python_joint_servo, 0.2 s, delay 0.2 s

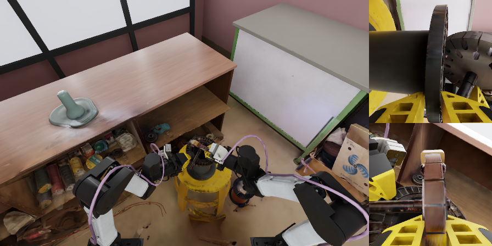R joints 28 91 30 48 -23 -31, 339 -59 211, 61 77 -21, 76 -49 42, 12. L joints -30 110 30 67 29 -84, 329 27 158, 49 -85 -19, 10 -16 98, 15. Camera -61 23 905, 62 2 -78, -1 -100 -3
right.servo_j([0.483, 1.596, 0.527, 0.840, -0.408, -0.536])
right.gripper.move(0.012)
left.servo_j([-0.523, 1.912, 0.532, 1.162, 0.509, -1.474])
left.gripper.move(0.015)

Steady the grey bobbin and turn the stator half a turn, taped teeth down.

right.servo_j([0.530, 1.433, 0.705, 0.388, -0.316, -0.604])
right.gripper.move(0.000)
left.servo_j([-0.525, 1.914, 0.532, 1.166, 0.508, -1.475])
left.gripper.move(0.000)
